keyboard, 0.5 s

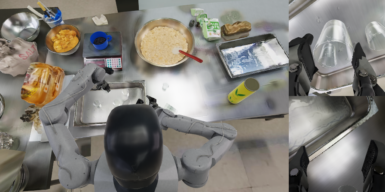R -9 1076 377, -45 63 64, 48 -43 76, 82. L -291 1081 477, 1 100 1, 88 -1 -47, 51. Camera 1209, -2 93 36, 100 2 0

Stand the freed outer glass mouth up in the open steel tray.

R> d66 f15 s12 k14 e3 l5 L> a3 f60 x41
